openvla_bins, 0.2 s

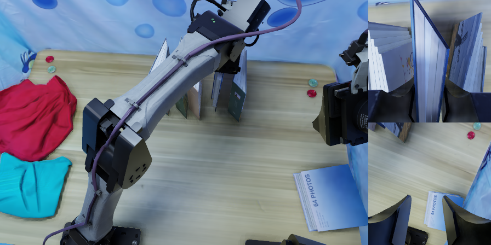R 272 -6 483, -14 -28 95, 97 -25 7, 46. L 94 -146 672, 10 -21 97, 99 14 -7, 25. Camera 730, -4 -37 -93

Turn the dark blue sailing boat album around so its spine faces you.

128 128 128 128 128 128 132 127 128 126 128 128 128 0
